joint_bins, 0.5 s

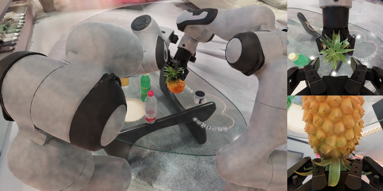R joints -11 27 20 -92 24 85 -1, 522 -71 263, -55 46 -70, -64 -77 0, 0. L joints -4 -18 -27 -139 -32 155 -12, 492 -44 365, 45 -37 -81, -64 -77 0, 66. Camera -264 88 879, 74 -1 -68, -4 -100 -2

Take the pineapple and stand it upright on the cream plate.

128 128 128 128 128 128 128 0 128 128 128 128 128 128 128 200
